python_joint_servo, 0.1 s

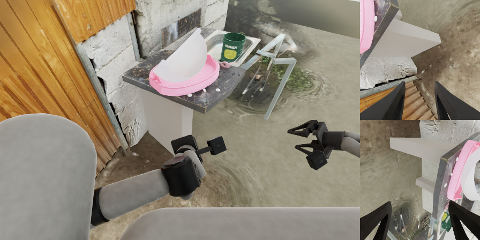R joints -18 86 -40 -98 -50 -31 11, 449 -342 162, 56 52 -65, 39 53 75, 69. L joints -10 43 -68 -142 -29 77 -2, 404 31 171, 71 -13 -69, -69 -32 -65, 35. Torso joints 706. Base. Camera 65 60 663, 69 0 -72, 0 -100 -1
right.servo_j([-0.309, 1.493, -0.704, -1.708, -0.866, -0.543, 0.193])
right.gripper.move(0.069)
left.servo_j([-0.173, 0.749, -1.182, -2.479, -0.513, 1.351, -0.040])
left.gripper.move(0.035)
torso.move(0.706)
base.move(0.000, 0.000, 0.000)

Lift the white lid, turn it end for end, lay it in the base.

right.gripper.move(0.070)
left.gripper.move(0.036)
base.move(0.007, -0.007, 0.010)
